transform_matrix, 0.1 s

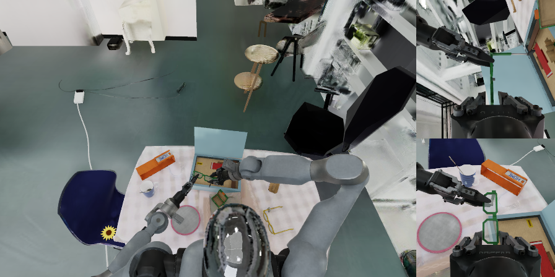R 441 51 241, 24 58 -78, 96 -26 11, 32. L 448 116 250, 82 -58 2, 16 21 -96, 25. Camera -114 61 1258, 63 0 -78, 2 -100 1
right matrix: 0.144 0.959 0.245 0.441 0.773 -0.263 0.577 0.051 0.618 0.106 -0.779 0.241; gripper: 0.032
left matrix: -0.555 0.164 0.816 0.448 -0.789 0.205 -0.578 0.116 -0.262 -0.965 0.015 0.250; gripper: 0.025

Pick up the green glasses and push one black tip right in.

right matrix: 0.143 0.959 0.244 0.441 0.772 -0.262 0.578 0.051 0.619 0.106 -0.778 0.242; gripper: 0.000
left matrix: -0.554 0.166 0.816 0.439 -0.790 0.204 -0.578 0.125 -0.263 -0.965 0.018 0.248; gripper: 0.026
